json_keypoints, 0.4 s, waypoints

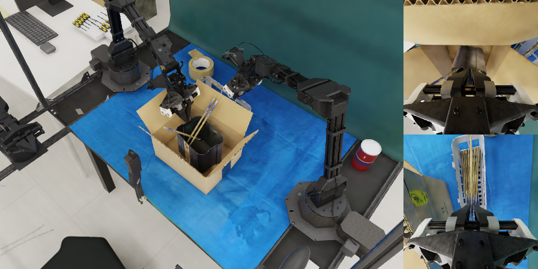R 151 -2 126, -7 33 -94, 98 -17 -14, 4. L -65 50 143, -4 -33 -94, 100 2 -5, 0. Camera -617 -523 1074, 46 41 -79, 67 -74 0
{"right": {"points": [159.6, -41.3, 238.9, 139.3, 0.4, 127.6, 162.5, -3.7, 124.4]}, "left": {"points": [-60.0, 89.2, 256.2, -55.3, 50.0, 142.4, -75.2, 49.6, 143.5]}}

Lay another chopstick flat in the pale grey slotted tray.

{"right": {"points": [149.2, -43.7, 172.6, 135.9, -0.3, 61.1, 155.5, -3.7, 59.2]}, "left": {"points": [-58.8, 89.1, 251.9, -54.0, 52.5, 137.3, -74.0, 52.1, 138.3]}}
